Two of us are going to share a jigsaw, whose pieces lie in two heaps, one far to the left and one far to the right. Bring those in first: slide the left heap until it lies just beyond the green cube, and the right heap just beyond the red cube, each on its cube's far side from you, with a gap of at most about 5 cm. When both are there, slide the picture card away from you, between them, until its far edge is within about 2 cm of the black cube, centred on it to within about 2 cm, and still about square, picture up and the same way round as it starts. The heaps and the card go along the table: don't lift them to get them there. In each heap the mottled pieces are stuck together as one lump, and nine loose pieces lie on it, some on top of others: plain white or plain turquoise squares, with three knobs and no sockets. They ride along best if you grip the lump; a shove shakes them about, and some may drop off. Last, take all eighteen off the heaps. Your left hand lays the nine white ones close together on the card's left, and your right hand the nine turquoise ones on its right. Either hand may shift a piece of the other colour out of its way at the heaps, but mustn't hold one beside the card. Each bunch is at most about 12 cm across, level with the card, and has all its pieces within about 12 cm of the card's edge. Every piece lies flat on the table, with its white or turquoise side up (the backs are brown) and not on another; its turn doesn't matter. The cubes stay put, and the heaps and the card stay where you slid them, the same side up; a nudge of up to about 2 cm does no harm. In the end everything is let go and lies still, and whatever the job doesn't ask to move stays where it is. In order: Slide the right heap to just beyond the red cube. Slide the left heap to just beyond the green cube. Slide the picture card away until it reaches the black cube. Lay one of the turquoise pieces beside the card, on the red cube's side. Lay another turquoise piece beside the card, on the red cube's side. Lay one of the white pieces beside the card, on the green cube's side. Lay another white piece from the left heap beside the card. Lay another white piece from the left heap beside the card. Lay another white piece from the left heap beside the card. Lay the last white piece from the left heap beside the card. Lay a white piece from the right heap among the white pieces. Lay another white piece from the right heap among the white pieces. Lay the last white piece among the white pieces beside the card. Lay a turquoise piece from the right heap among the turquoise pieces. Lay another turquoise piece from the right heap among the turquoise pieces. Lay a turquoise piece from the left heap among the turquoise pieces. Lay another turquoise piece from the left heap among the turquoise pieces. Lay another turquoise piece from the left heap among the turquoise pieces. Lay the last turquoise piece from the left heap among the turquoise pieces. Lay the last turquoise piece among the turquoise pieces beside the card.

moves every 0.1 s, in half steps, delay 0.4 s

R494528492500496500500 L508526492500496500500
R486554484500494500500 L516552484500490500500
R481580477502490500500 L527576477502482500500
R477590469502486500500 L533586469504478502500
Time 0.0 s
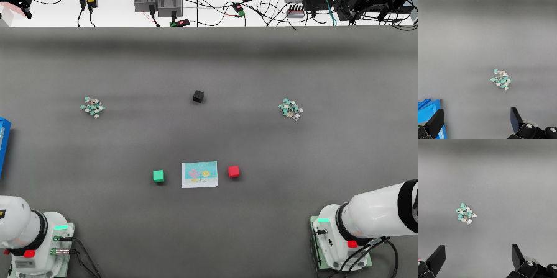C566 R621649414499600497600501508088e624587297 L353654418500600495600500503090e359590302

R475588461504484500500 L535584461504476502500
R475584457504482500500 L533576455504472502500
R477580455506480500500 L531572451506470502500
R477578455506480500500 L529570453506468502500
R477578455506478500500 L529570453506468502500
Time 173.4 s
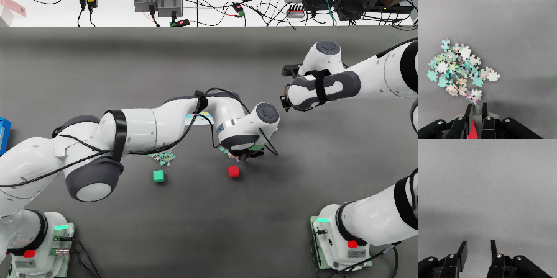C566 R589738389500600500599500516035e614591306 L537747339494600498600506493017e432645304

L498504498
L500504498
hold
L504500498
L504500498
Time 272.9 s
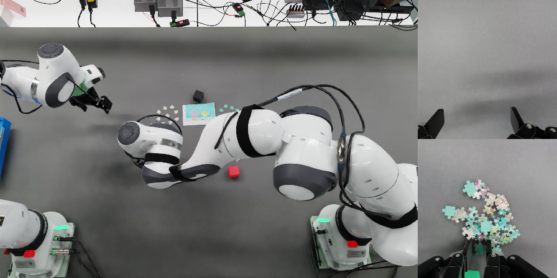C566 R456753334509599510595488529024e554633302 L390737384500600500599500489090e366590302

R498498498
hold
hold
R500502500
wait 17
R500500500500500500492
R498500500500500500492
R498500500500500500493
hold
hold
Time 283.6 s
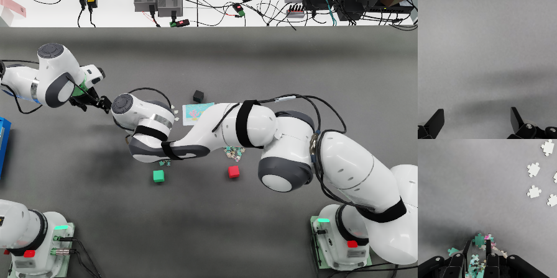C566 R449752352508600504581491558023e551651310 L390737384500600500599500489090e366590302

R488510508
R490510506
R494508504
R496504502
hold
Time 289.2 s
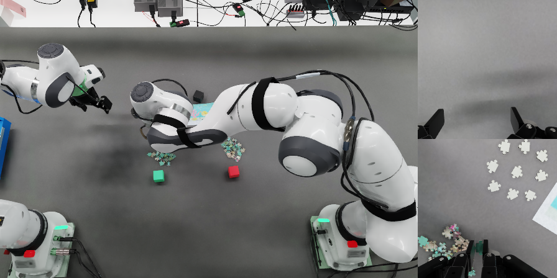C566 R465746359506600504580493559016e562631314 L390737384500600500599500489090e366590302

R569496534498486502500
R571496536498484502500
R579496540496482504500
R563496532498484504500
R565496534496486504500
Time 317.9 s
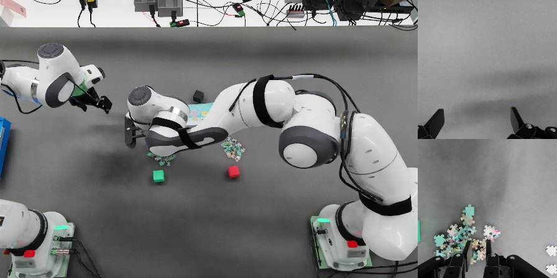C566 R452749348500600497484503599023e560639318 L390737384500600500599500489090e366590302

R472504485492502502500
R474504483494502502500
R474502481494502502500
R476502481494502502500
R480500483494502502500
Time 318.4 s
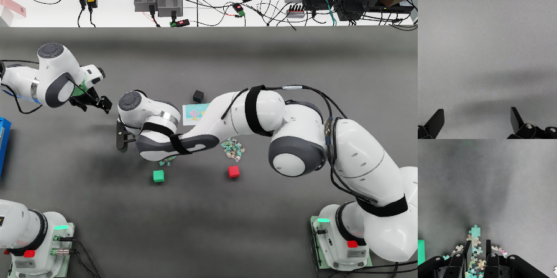C566 R446751346500600496485504599023e556646315 L390737384500600500599500489090e366590302

R484498486494502502500
R488496488494502502500
R492494490494502502500
R494492490494502502500
R494492490494502502500
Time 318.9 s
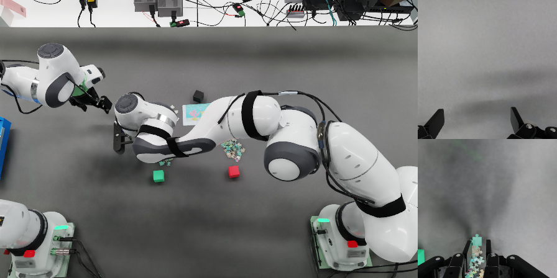C566 R444752345499600496485504599023e554649314 L390737384500600500599500489090e366590302

R494492488492502500500
R496494490
R496498494
R496502498
R498504500
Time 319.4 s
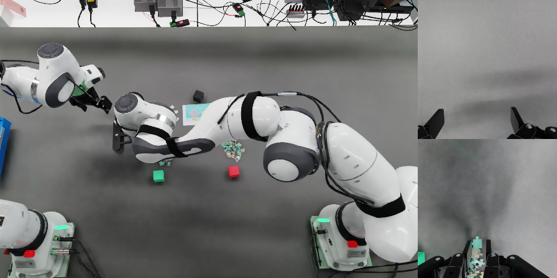C566 R443752344499600495486505599023e554650314 L390737384500600500599500489090e366590302

hold
hold
hold
hold
hold
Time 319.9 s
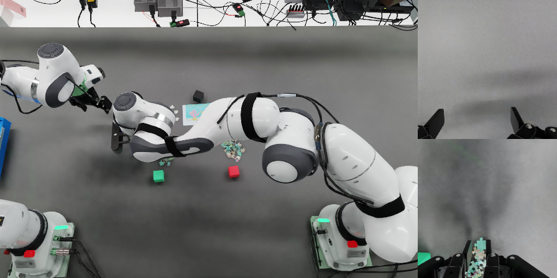C566 R442752343499600493486507599023e553651314 L390737384500600500599500489090e366590302

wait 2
R502504498
R502510496502498500500
R502514496
R502516496
R502514498
R502512500
R500510502
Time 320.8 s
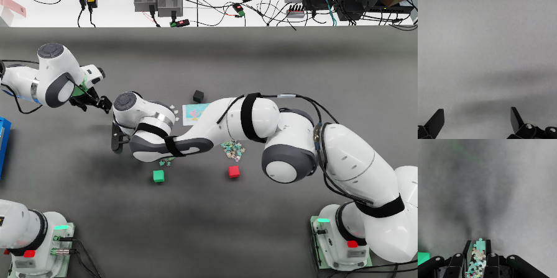C566 R442752343499600493485507599023e553652314 L390737384500600500599500489090e366590302

R500510502
R498510502
R498508502
R498508502
R498506502
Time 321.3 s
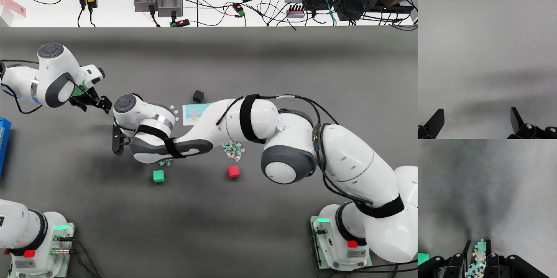C566 R443753342500600493485507599023e553652313 L390737384500600500599500489090e366590302

R498506502
R498506502
R500504500
R502504500
hold
R504498502
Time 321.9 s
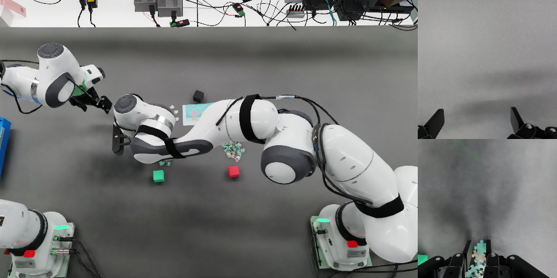C566 R442754343499600493485507599023e553652313 L390737384500600500599500489090e366590302

R504498502
R504496502
R504496502
R504496502
R504496502
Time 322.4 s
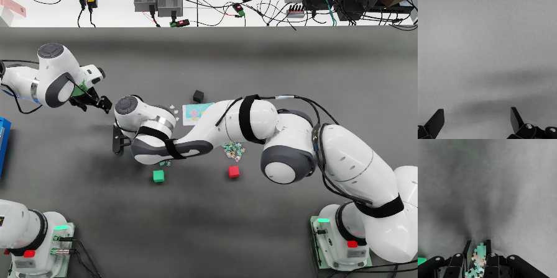C566 R442755342498600493485507599023e553653313 L390737384500600500599500489090e366590302

R504498502
R504498502
R502498502500502500492
R502498502500502500492
R502498502500502500493
R500500500
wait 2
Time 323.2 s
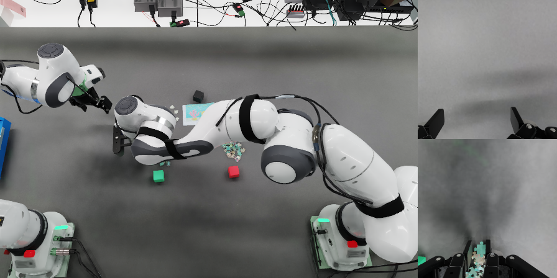C566 R442755343499600494484506599016e553652313 L390737384500600500599500489090e366590302

hold
hold
hold
hold
R498496498
R498490498
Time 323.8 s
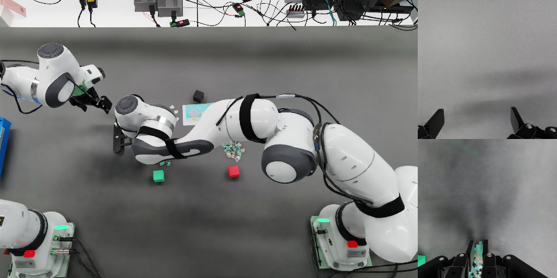C566 R443755343499600494485506599016e553652314 L390737384500600500599500489090e366590302

R498490498
R498490498
R500494498
R500496498
R502498498
R502498496
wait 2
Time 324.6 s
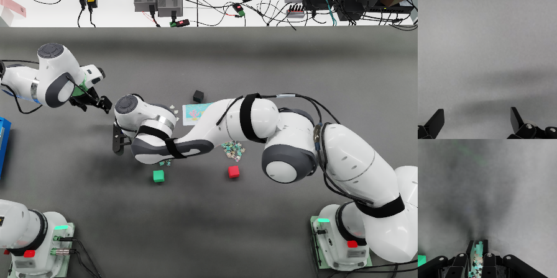C566 R442754343498600494485506599016e553651314 L390737384500600500599500489090e366590302

hold
R504490500
R506482502
R510472502
R514464504
R524460505
R532460505
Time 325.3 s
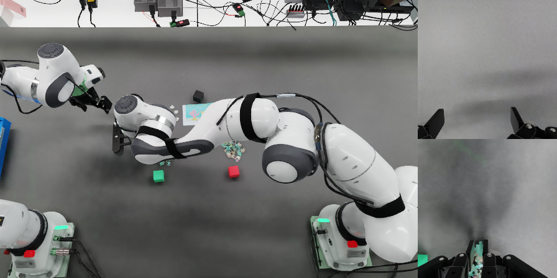C566 R442753343498600494485506599016e554650314 L390737384500600500599500489090e366590302

R530472503
R522484501
R512496498
R504502498
R500504498
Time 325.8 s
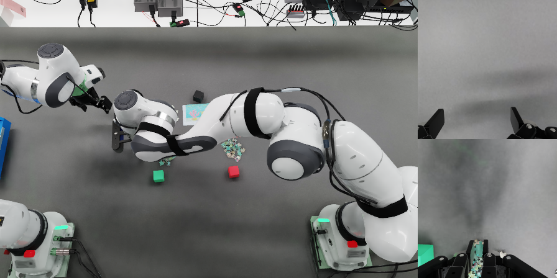C566 R444747344499600495485505599016e555645314 L390737384500600500599500489090e366590302

R498504500
hold
R496500500
R496500500
R496500498
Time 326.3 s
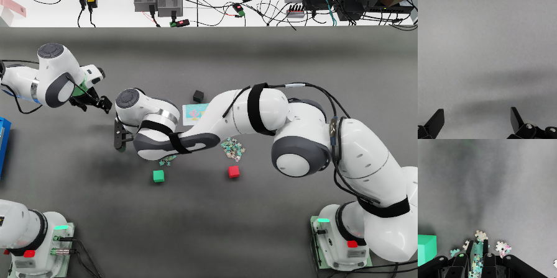C566 R447745344500600495485505599016e557642315 L390737384500600500599500489090e366590302

R496502498
R498502496
R498502498
hold
hold
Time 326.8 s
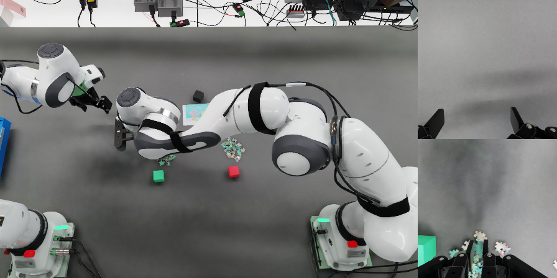C566 R447745344499600494485506599016e557642315 L390737384500600500599500489090e366590302

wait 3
R524502517500504500500
R549502533500508500500
R563500542500510500500
R581494548502520498500
R591488548504528498500
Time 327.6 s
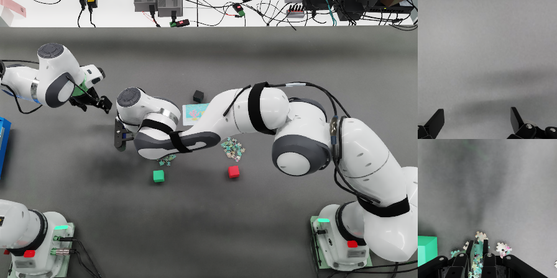C566 R447745344499600493486506599016e558641316 L390737384500600500599500489090e366590302

R591486542506530496500
R597486543506536496500
R599486543506540496500
R581488532506534496500
R583488534506536496500
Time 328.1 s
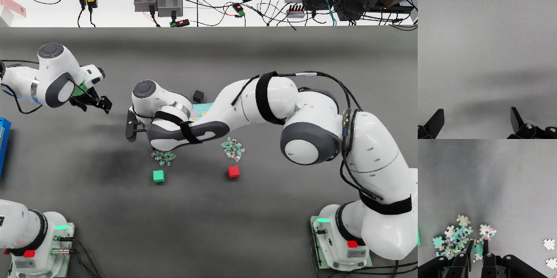C566 R455747352496600493496507600016e563636320 L390737384500600500599500489090e366590302

R583488536506542496500
R565488528506532498500
R571488534506536498500
R577488538506540498500
R563488530504532498500
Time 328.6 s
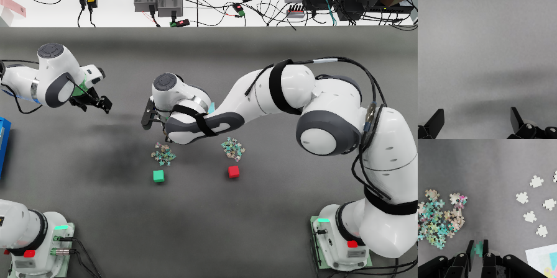C566 R470747361496600496522504598016e571626322 L390737384500600500599500489090e366590302

R569488534504534500500
R573486538506538500500
R565486532506532500500
R573488536506532500500
R577488538504532500500
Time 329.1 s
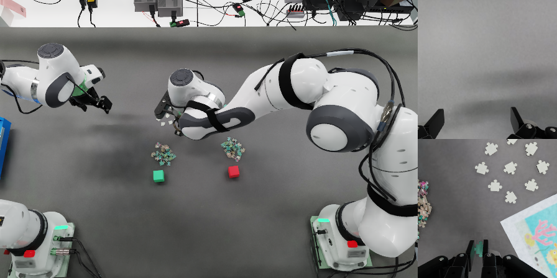C566 R481748367496600499541502591016e575621322 L390737384500600500599500489090e366590302

R581488542504532500500
R587490546504524500500
R589490548504518500500
R589490548502512500500
R567490534502508500500
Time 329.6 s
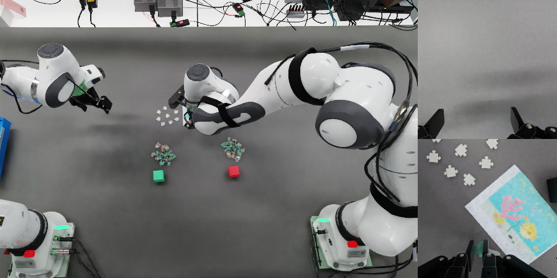C566 R492748375496600502559501581016e580616322 L390737384500600500599500489090e366590302

R565494534
R567502536
R551500527
R534500517
R516500506
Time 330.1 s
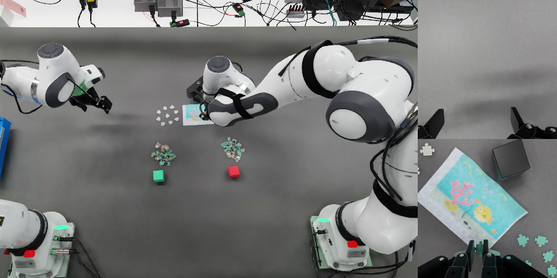C566 R507750385496600503568501573016e586614324 L390737384500600500599500489090e366590302

R502500498
R500502498
R498504498
R498504500
R498504502
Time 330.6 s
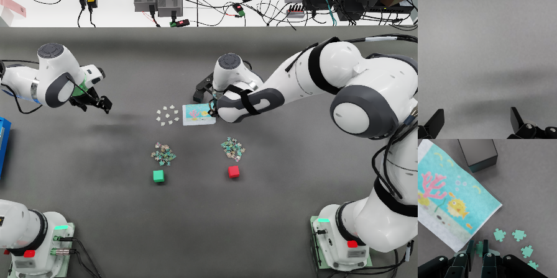C566 R515752389496600503569501572016e588613326 L390737384500600500599500489090e366590302

R498504504
R496506504
R496506506
R496506506
R496506506
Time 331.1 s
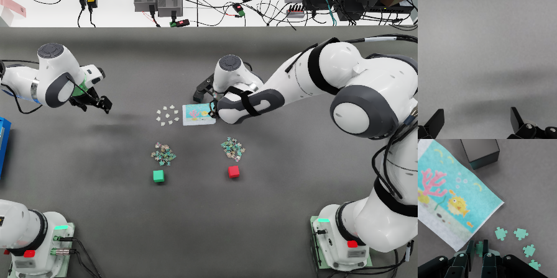C566 R515753388496600503569501573016e588613326 L390737384500600500599500489090e366590302

R496504506
R496504506
R496504506502496500511
R496502504502496500511
R498502504502498500509
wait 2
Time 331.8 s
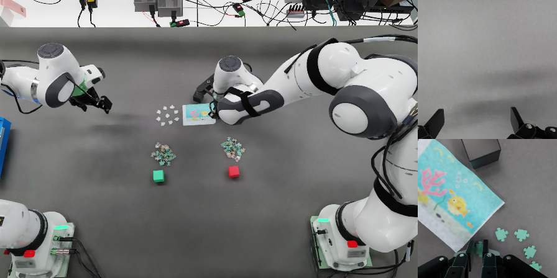C566 R515754388496600503568501573016e588614326 L390737384500600500599500489090e366590302

hold
hold
hold
hold
hold
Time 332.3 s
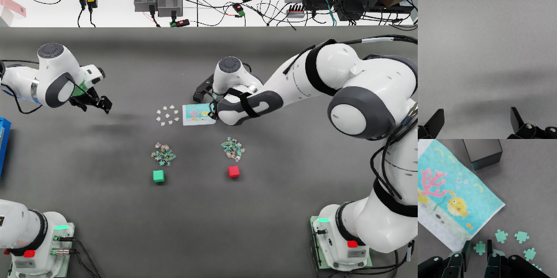C566 R515754388496600504567500574026e587614325 L390737384500600500599500489090e366590302

R480482481
R461464463500502500500
R443460444500512498500
R432456430500522496500
R432458422498528494500
R456466441498522494500
R461472447500528494500
R463476449500534494500
R461478449500536492500
R452478441500540492500
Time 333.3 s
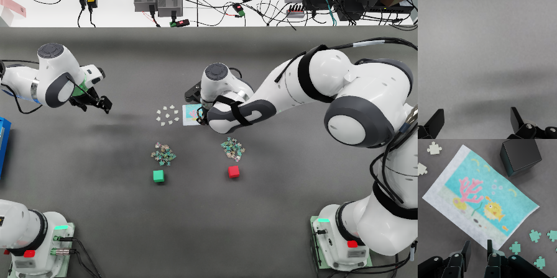C566 R501750377496600505573500569026e582613321 L390737384500600500599500489090e366590302

R446480437502544492500
R453484449502538492500
R451488447502540492500
R447492449502542494500
R455498459502538494500
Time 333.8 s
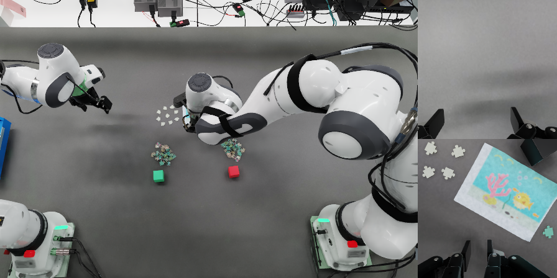C566 R492747367499600507585498553026e577613315 L390737384500600500599500489090e366590302

R449502455502540494500
R445502451502542494500
R449502457502538494500
R443502452502538494500
R439504448504538494500
